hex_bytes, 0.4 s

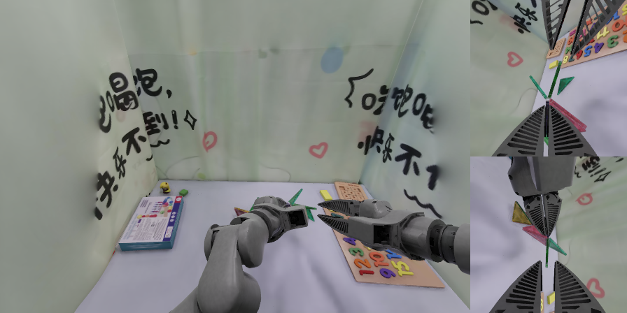R 249 398 386, -35 52 78, 7 -82 58, 23. L 155 443 449, 46 49 75, 20 76 -62, 4. Base. Camera 584, 0 50 87, 100 0 0

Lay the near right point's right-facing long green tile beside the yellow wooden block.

8357FA81B80780781ACD4800800800800800800FFF800800800
